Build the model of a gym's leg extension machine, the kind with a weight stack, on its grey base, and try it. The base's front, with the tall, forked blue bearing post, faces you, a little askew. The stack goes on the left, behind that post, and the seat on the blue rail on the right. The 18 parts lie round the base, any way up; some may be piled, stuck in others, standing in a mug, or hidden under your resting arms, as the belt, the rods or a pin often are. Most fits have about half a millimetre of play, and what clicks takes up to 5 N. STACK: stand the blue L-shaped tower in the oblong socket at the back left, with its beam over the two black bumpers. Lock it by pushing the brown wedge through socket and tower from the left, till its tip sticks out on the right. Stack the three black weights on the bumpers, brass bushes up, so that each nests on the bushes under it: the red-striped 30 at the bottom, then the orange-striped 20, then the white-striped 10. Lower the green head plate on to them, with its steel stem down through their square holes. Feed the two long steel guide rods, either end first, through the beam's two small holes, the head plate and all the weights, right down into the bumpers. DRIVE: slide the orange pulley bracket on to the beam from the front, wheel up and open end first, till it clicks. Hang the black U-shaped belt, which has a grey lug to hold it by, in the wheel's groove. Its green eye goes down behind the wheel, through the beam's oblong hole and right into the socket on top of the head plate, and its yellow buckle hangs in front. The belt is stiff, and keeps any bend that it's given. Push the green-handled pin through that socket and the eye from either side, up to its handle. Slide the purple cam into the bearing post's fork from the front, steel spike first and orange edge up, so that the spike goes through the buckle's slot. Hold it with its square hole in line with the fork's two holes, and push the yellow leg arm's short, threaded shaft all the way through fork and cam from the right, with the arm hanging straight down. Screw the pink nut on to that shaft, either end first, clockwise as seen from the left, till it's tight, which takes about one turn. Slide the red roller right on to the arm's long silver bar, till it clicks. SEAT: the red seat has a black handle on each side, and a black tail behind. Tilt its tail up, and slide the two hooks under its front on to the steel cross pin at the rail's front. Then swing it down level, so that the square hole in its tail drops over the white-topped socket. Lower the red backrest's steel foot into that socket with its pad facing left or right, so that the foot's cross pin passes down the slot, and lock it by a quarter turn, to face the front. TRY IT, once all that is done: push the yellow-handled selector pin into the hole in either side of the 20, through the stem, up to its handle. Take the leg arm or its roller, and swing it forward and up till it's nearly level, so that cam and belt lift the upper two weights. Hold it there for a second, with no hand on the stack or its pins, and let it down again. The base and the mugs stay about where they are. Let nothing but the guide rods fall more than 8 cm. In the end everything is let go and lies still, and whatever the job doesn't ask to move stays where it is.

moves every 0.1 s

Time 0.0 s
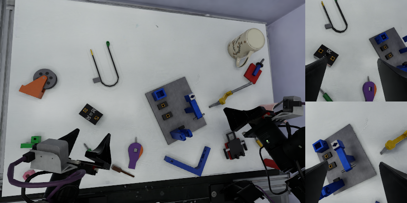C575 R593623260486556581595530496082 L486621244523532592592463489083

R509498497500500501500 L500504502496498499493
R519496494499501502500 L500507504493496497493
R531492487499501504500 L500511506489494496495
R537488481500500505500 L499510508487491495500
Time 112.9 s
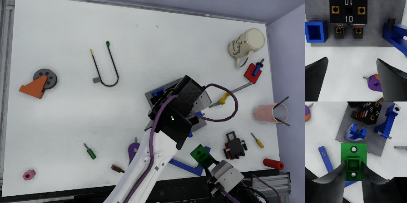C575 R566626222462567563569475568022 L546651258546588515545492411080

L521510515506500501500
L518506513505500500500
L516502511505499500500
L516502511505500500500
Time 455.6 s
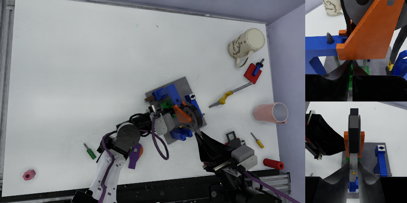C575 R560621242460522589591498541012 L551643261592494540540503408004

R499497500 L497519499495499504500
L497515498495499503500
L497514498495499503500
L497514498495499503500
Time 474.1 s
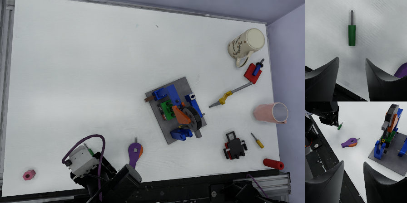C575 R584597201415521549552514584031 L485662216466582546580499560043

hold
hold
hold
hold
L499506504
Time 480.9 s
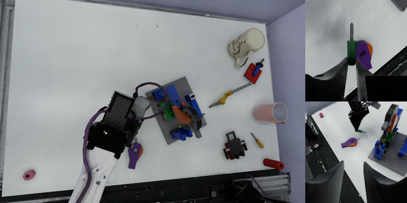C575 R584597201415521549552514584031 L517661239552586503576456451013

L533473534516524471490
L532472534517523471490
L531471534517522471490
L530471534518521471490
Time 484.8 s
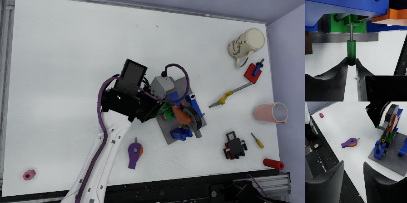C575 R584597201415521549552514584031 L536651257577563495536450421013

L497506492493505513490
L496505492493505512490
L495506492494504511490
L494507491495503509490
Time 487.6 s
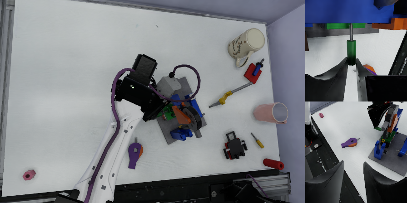C575 R584597201415521549552514584031 L536653256568572486537450421013

L507500502
L505499504
L505499504
L506500501
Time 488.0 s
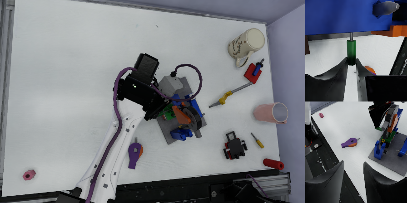C575 R584597201415521549552514584031 L537653257568572487536450421013

L506501501
L507500502
L506500502
L505500502
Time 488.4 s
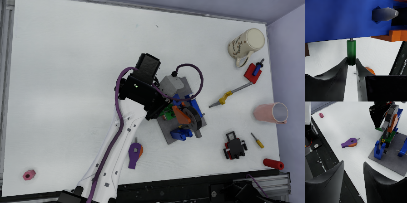C575 R584597201415521549552514584031 L538653257568572486536450421013

L504500501
L503501501
L503500501
L503500501
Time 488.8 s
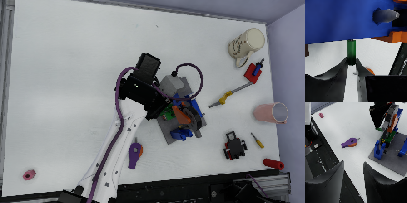C575 R584597201415521549552514584031 L538653257568572486537450422013

L503500501
L502500501
hold
hold
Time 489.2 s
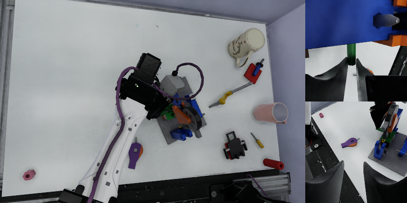C575 R584597201415521549552514584031 L538653257569571486537449422013

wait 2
L501500500502500500507
L501500501504499501500
L502500501506499501500
L501500500507498501500
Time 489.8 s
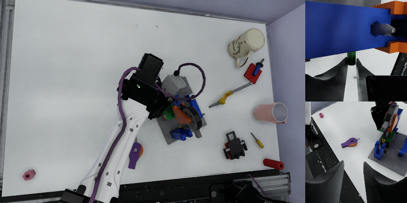C575 R584597201415521549552514584031 L540653258570571488536451421014

L499499499508497501500
L497498499509497502500
L497497499509497502500
L498496500510497502500
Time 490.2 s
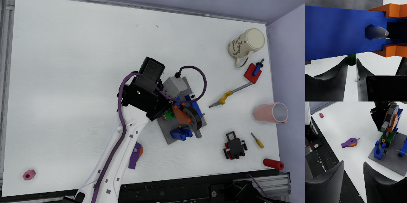C575 R584597201415521549552514584031 L541653258570571493537455419014

L498496500510497501500
L499496501510497501500
L501496502510497499500
L502496503509497498500
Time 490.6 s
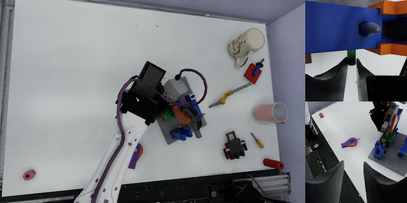C575 R584597201415521549552514584031 L541653258571571498539459418014

L504496504509497497500
L506495504508498496500
L508494505508499496500
L509493505508500496500
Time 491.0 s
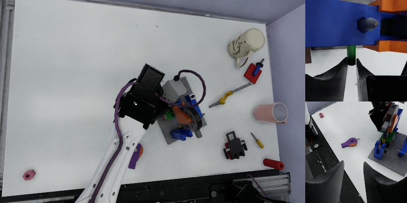C575 R584597201415521549552514584031 L541653257572570501540459418014

L509493505508501497500
L509493505508501497500
L509493505508501497500
L508493505508501497500
L508493505508501497500
L508493505508501497500
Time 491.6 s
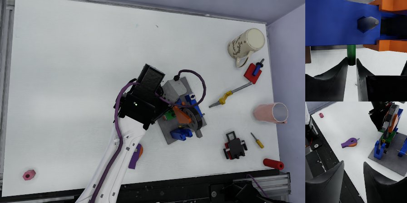C575 R584597201415521549552514584031 L541653257572570501541460418014

L508493505508501497500
L508493505507501497500
L508493506506501496500
L507494505505502496500
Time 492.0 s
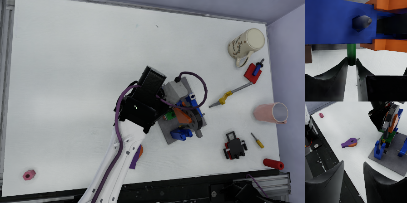C575 R584597201415521549552514584031 L541653257571570504541462417013

L507494506504502496500
L507494506504502496500
L507494505504502496500
L507494505504502496500
L507494505504502496500
L507494505504502496500
L503497503502501498519
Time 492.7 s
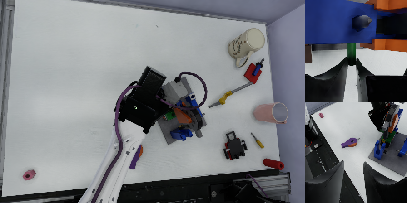C575 R584597201415521549552514584031 L542653258571570504541463417015

L499501501500499500519
L497502499499499501515
L488505495495498503500
L485506494493497504500
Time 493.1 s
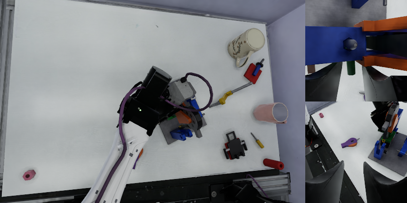C575 R584597201415521549552514584031 L545651259574567507538467414032

L484507493492497504500
L480503493492497504500
L475498493492497504500
L471493492492498504500
L467487492493498504500
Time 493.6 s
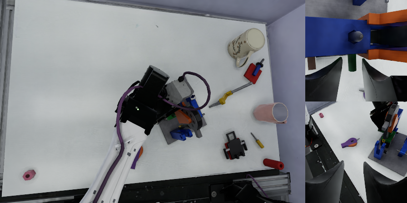C575 R584597201415521549552514584031 L544651259573568506539466415032

L468483492494499504500
L471480492495499503500
L477483493495500502500
L482488493495500502500
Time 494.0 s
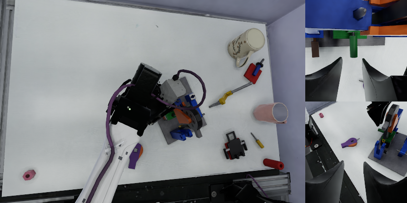C575 R584597201415521549552514584031 L538648259573569506540465415032

L485492493495500502500
L487494493495499502500
L487494494496499502500
L488494495496499502500
